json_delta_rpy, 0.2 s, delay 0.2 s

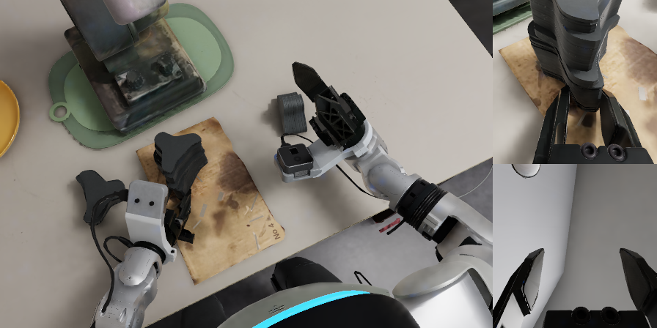R 283 -143 233, 44 46 77, -89 9 45, 69. L 282 56 20, 69 -54 -48, -60 -80 2, 25. Camera 75 24 681, 30 -12 -95, -38 -92 0

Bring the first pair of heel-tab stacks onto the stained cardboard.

{"right": {"grip": 0.85}, "left": {"position": {"x": -0.6, "y": 0.0, "z": 0.1}, "grip": 0.00}}
